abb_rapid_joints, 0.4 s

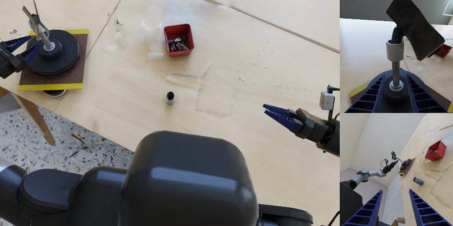R joints 3 -50 -14 -88 -141 85 -127, 307 -241 220, 33 94 3, 52 -16 -84, 55. L joints -45 85 -101 -51 -125 71 -142, 443 487 148, 83 -51 -23, -50 -86 13, 44. Camera 92 -1 983, 21 3 -98, 14 -99 0
T_ROB_R: MoveAbsJ [2.8,-49.8,-13.6,-88.2,-141.5,85.4,-126.5], vmax, fine, tool0;
T_ROB_R: g_MoveTo 55.4;
T_ROB_L: MoveAbsJ [-45.4,85.1,-101.2,-51.2,-125.1,70.8,-141.6], vmax, fine, tool0;
T_ROB_L: g_MoveTo 44.2;

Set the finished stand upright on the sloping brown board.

T_ROB_R: g_MoveTo 56.1;
T_ROB_L: MoveAbsJ [-42.7,87.2,-101.5,-51.6,-124.3,74.1,-141.2], vmax, fine, tool0;
T_ROB_L: g_MoveTo 44.5;
